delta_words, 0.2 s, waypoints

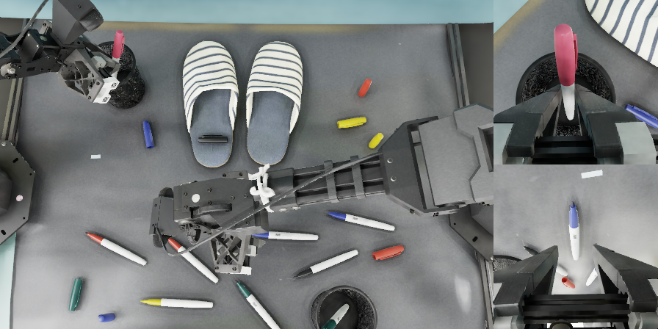R 15 729 100, 44 90 -3, 7 0 100, 32. L -241 685 386, 44 80 41, 67 0 -74, 10. Camera 784, -1 96 28, 100 1 0

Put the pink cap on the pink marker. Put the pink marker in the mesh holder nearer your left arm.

R open 1 L left 1 down 2 away 1 tipaway 0 close 10
